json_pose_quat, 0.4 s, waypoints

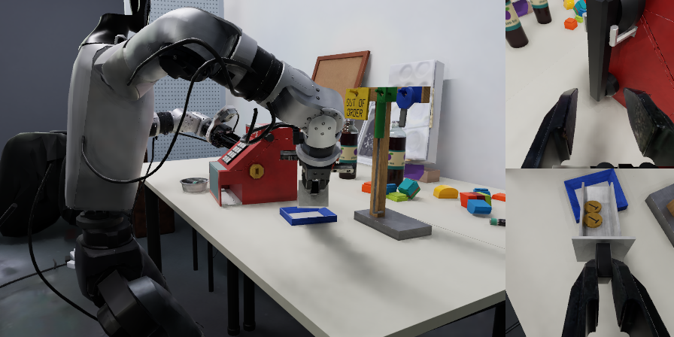R 278 -250 97, 32 57 -76, 87 -49 0, 12. L 349 206 106, 54 -76 -35, -81 -59 2, 41. Camera -95 -803 259, 42 89 -19, 91 -42 -1
{"right": {"position": [0.278, -0.250, 0.097], "rotation": [0.176, -0.808, -0.475, -0.300], "gripper": 0.012}, "left": {"position": [0.349, 0.206, 0.106], "rotation": [0.266, 0.735, -0.368, 0.503], "gripper": 0.041}}

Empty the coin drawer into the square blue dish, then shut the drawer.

{"right": {"position": [0.286, -0.232, 0.115], "rotation": [0.094, -0.848, -0.496, -0.160], "gripper": 0.000}, "left": {"rotation": [0.271, 0.735, -0.369, 0.500], "gripper": 0.042}}
